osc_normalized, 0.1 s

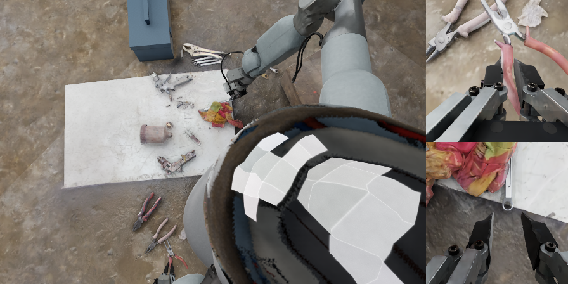R 326 -347 70, 10 18 -98, 88 -47 0, 28. L 41 406 66, 40 -49 -78, -77 -64 1, 12. Camera 126 29 1219, 11 -12 -99, -75 -66 0

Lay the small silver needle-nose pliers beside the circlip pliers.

[0.000, 0.000, 0.000, 0.000, 0.000, 0.000, 0.41, -0.051, 0.053, -0.022, 0.000, 0.000, 0.000, 1.00]
